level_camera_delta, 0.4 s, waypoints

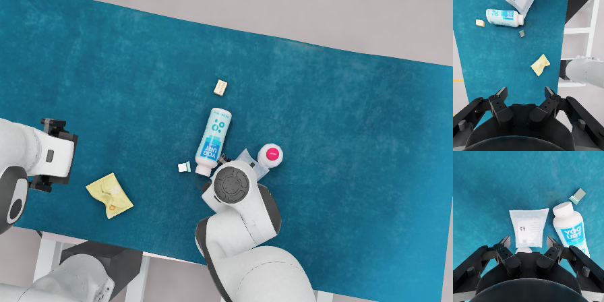R 35 1123 31, 9 99 8, -70 1 71, 85. L -358 892 65, 0 100 1, -18 1 -98, 85. Camera 1198, 0 100 9, 100 0 0

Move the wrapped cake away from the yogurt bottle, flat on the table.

R503546502500500500501
